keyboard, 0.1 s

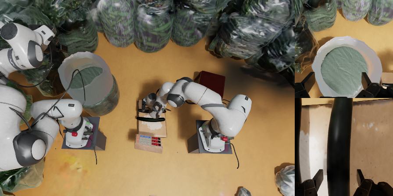R 63 1551 584, 0 100 0, 2 0 100, 67. L -516 757 667, 3 87 50, 100 -2 -2, 88. Camera 1665, 1 90 43, 100 -2 0

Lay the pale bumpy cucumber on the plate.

R> r18 x1
